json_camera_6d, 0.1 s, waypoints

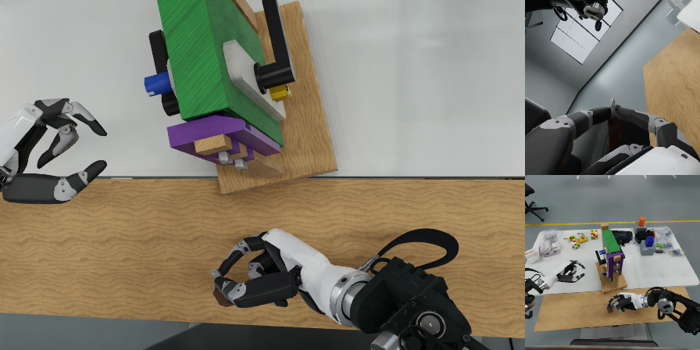R -53 115 733, -95 25 21, 3 -56 83, 3, tips -4 124 201, -4 149 205, -13 120 143, -34 125 144, -52 130 146. L -169 -28 688, 100 3 -3, 3 -100 -3, 26, tips 10 112 206, 12 159 211, 20 119 144, 41 125 145, 59 131 146. Camera 859, -21 -8 -97
{"right": {"position": [-0.053, 0.115, 0.733], "rotation": [-0.322, -0.789, -0.523, 0.034, -0.562, 0.826], "gripper": 0.003, "thumb": [-0.004, 0.124, 0.201], "index": [-0.004, 0.149, 0.205], "middle": [-0.013, 0.120, 0.143], "ring": [-0.034, 0.125, 0.144], "little": [-0.052, 0.130, 0.146]}, "left": {"position": [-0.169, -0.028, 0.688], "rotation": [0.035, -0.024, 0.999, 0.034, -0.999, -0.025], "gripper": 0.026, "thumb": [0.010, 0.112, 0.206], "index": [0.012, 0.159, 0.211], "middle": [0.020, 0.119, 0.144], "ring": [0.041, 0.125, 0.145], "little": [0.059, 0.131, 0.146]}}

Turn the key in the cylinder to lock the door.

{"right": {"position": [-0.070, 0.102, 0.724], "rotation": [-0.249, -0.831, -0.498, 0.035, -0.521, 0.853], "gripper": 0.000, "thumb": [-0.004, 0.123, 0.201], "index": [-0.004, 0.150, 0.206], "middle": [-0.013, 0.120, 0.143], "ring": [-0.034, 0.125, 0.144], "little": [-0.052, 0.130, 0.146]}, "left": {"position": [-0.174, -0.018, 0.689], "rotation": [-0.048, -0.156, 0.987, 0.047, -0.987, -0.154], "gripper": 0.023, "thumb": [0.010, 0.112, 0.206], "index": [0.012, 0.159, 0.211], "middle": [0.020, 0.119, 0.144], "ring": [0.041, 0.125, 0.145], "little": [0.059, 0.131, 0.146]}}
